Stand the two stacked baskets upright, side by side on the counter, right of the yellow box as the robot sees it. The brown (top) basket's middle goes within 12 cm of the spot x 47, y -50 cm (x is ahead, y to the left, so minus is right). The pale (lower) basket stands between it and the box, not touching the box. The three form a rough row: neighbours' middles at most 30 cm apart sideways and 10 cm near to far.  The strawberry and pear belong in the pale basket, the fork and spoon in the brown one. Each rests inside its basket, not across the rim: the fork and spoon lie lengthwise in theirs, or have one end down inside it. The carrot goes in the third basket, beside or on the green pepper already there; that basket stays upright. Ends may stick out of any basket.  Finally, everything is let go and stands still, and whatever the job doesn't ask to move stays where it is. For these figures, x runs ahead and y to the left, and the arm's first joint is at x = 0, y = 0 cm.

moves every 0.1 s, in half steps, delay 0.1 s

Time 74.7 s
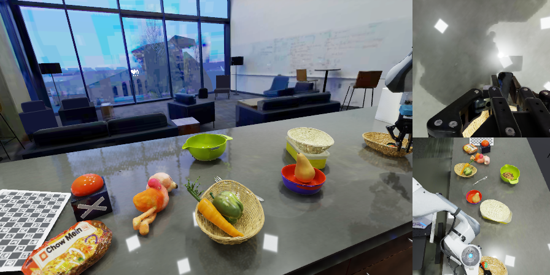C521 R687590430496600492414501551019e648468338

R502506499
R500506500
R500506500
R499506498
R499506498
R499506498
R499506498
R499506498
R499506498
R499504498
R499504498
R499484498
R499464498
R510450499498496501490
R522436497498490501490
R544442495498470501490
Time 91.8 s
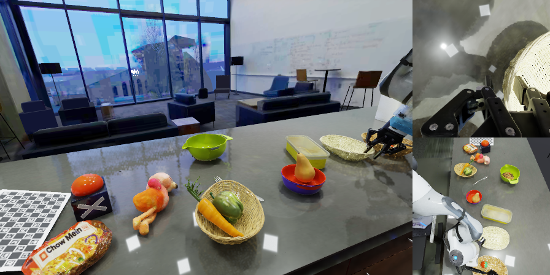C521 R664599441464591522422458546034e644470342

R492482509504504505500
R492484509504504505500
R492484509504504505500
R492484509504504505500
R492484509504504505500
R492484509504504505500
R492484507504502505500
R495486504
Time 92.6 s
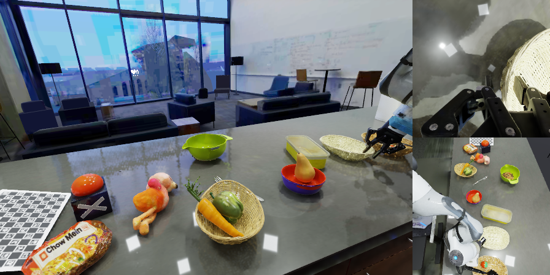C521 R664598442463590523423457547034e644470342

R496488499
R495490497
R495490497
R493490498
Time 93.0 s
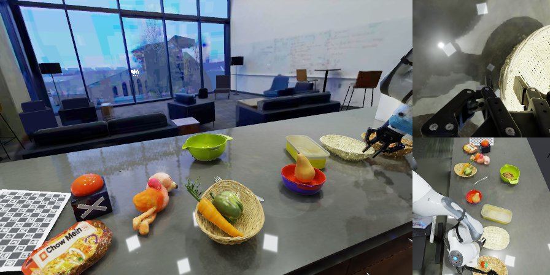C521 R664598442463590524423456547034e644470342

R493490496
R494490495
R494490495
R494490495
R494490495
R494490495
R494490495
R494492495
R496496493
R496500493
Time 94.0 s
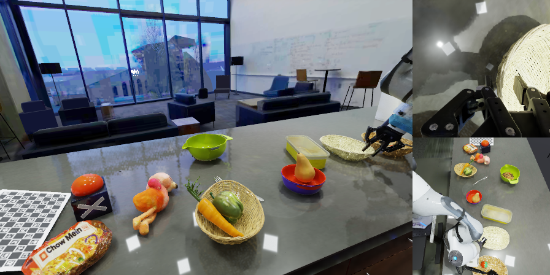C521 R664597443463590525423456546034e644469341

R495502491
R495502491
R496502493
R496502493
R496502493
R496502493
R496502493
R496502493
R498500494
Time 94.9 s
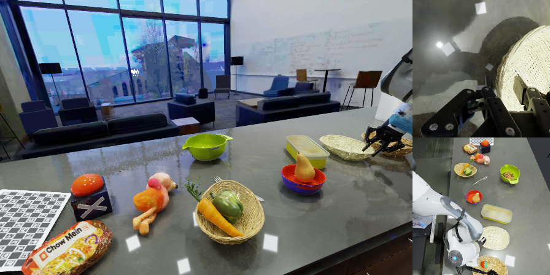C521 R663597442463589524424455547034e644469341

R506484492
R514466490
R529436485
R543412477
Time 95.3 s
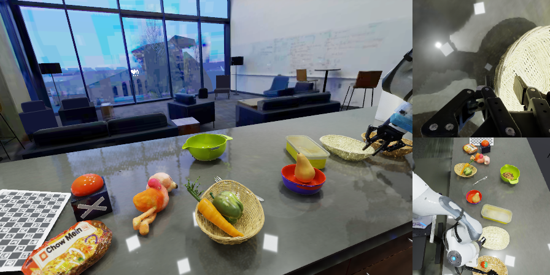C521 R664594442462589525424454546034e645468338

R557404487488516493508
R563404500478534490508
R558424520466554485513
R552444534459566481507
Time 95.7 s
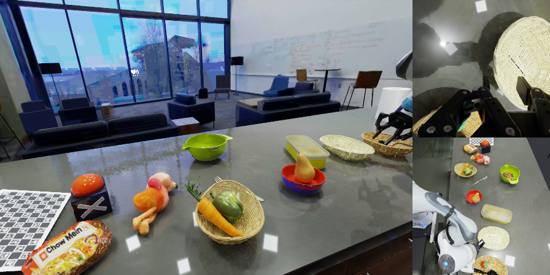C521 R673579440467591524429459557044e646465332

R548462542456574478512
R548472548453578476506
R549480552456574478513
R553484553460568477507
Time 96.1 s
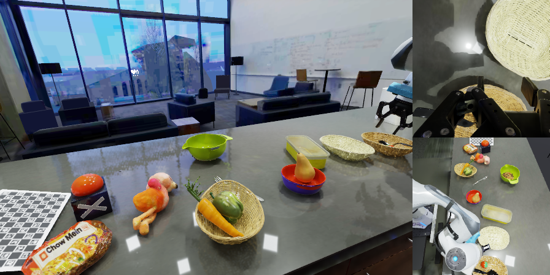C521 R678572444480597515453478586056e646466333

R553488553464558477510
R553488551466550479500
R545490547473538481507
R542492542478528482500
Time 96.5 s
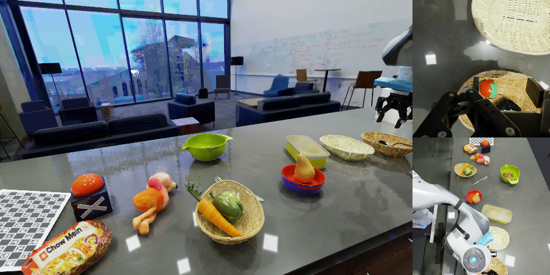C521 R683569449487599504476493597066e645469340

R533498532485518484500
R524500524488512487500
R518502518490508488500
R514502512492506488500
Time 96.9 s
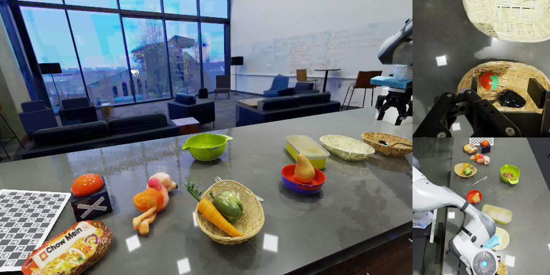C521 R685568452489599501482497598069e644471344

R514500512492504488500
R512500511493504490500
R512500511493504490500
R512502511495504489500
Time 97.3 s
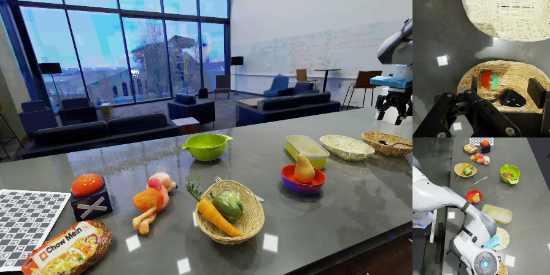C521 R685568452490599501482497598069e644471345

R512502511495504489500
R512502511495504489500
R512502511495504489500
R512502511495504489500
R512502511495504489500
R510504512495504489500
R507504508496502493500
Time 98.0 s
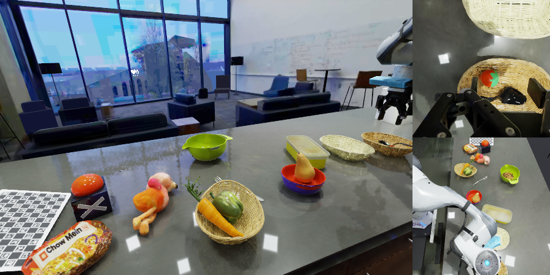C521 R686568453493600500483499599069e644472346

R506502505
R504500501
R506498498
R504498499
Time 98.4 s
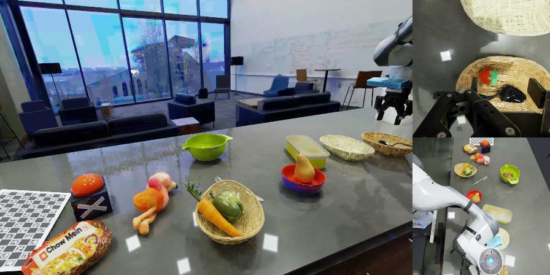C521 R686569453494600499483500599069e643473347

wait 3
R510512497498490499500
R516524497499480498500
R527542498501462496500
R535552500503446495500
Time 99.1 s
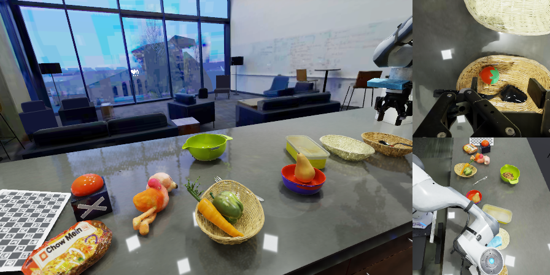C521 R687571453495600497477502597069e643474348

R543562504505434494494
R543568504507428494494
R537574504507440496495
R530578502506452498500
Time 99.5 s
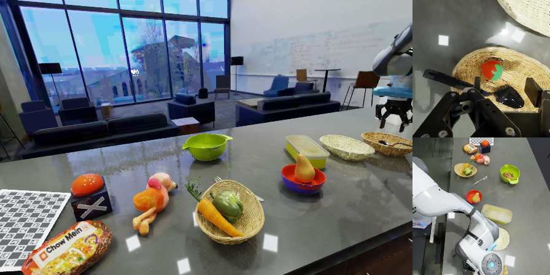C521 R693580453499600497449503586063e644476352

R519580501506468500500
R511582503506480500500
R503582503507488502500
R497582505507492504500
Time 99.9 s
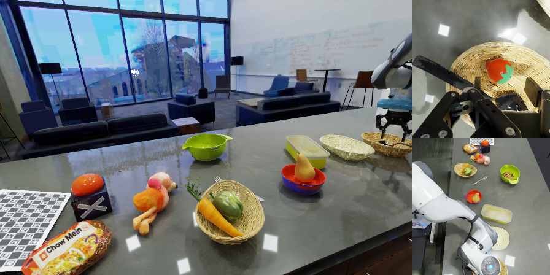C521 R696591452502600495440505580062e645480356

R495568506508494506500
R497554505510496505500
R497532505510496505500
R497516505510496505500
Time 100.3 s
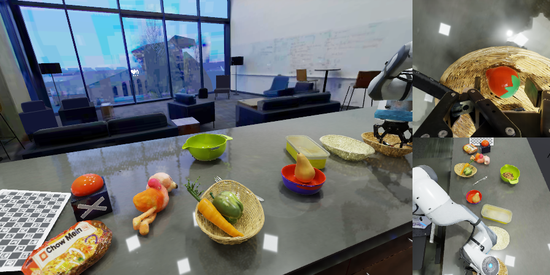C521 R696600452503600495439506579062e645483360

R495506504510496505460
R493504504508496506460
R493504504508496506460
R493504504509496508460
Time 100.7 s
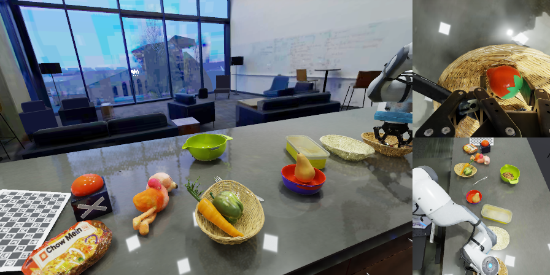C521 R697600453503600495439506579040e645483360

R495504504508496506460
R495504504508496506464
R495504504508496506464
R495504504508496506464
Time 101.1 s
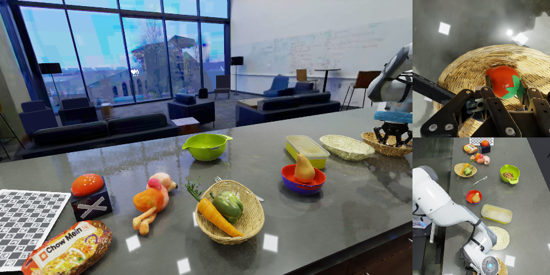C521 R696600453503600495439505579036e645483360

R495504504508496506490
R494504502508498506490
R495504497506498505490
R494504493
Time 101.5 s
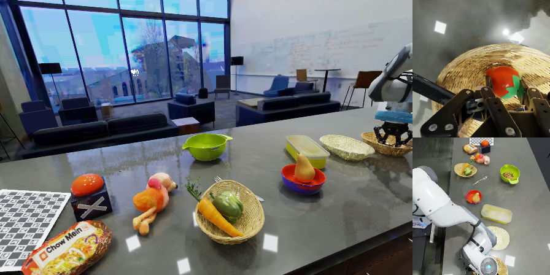C521 R697600454501600498438502578036e645483360

R494504493
R494504493
R494504493
R494504493
R494504493
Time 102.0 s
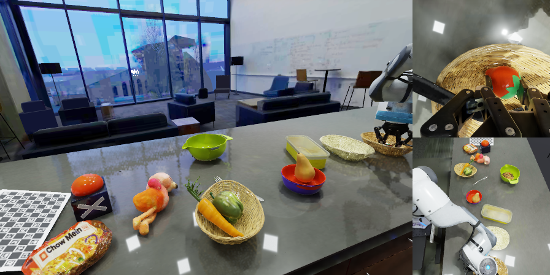C521 R697601454501600499438501578036e646483360

R494504493
R494504493
R494504493
R494504495
